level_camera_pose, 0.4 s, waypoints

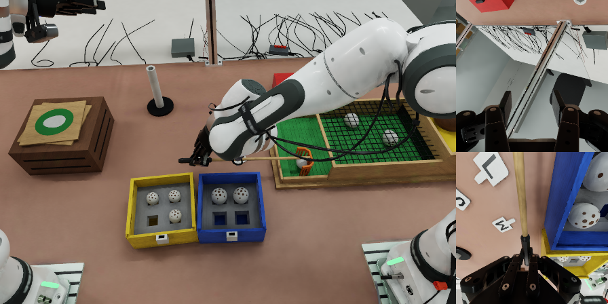R -115 773 546, -50 86 -2, 4 0 -100, 17. L -357 396 788, 64 45 62, -76 46 46, 50. Camera 869, 0 80 60, 100 0 0
R471693386450586498504500400017 L411599447564545562424546546050

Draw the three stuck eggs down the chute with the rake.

R471694387449586498505501400000 L411599447564545562424546545050
